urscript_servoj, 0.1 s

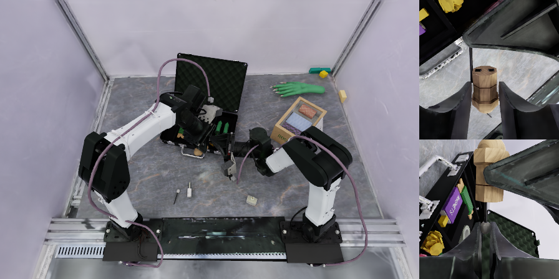R joints 34 112 36 66 -49 -87, 310 31 104, 12 99 -12, 20 10 98, 10. L joints -33 102 84 -55 19 6, 278 67 121, 5 -42 -91, -67 -69 28, 30. Camera -112 15 859, 49 3 -87, 1 -100 -3
servoj([0.5958, 1.9554, 0.6253, 1.1435, -0.8494, -1.5241]) # right
rq_move(227) # right
servoj([-0.5674, 1.7833, 1.4597, -0.9544, 0.3248, 0.1028]) # left
rq_move(171) # left

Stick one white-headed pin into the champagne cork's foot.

servoj([0.5896, 1.9650, 0.6273, 1.1786, -0.8473, -1.5201]) # right
rq_move(255) # right
servoj([-0.5620, 1.7778, 1.4474, -0.9259, 0.3197, 0.0995]) # left
rq_move(255) # left
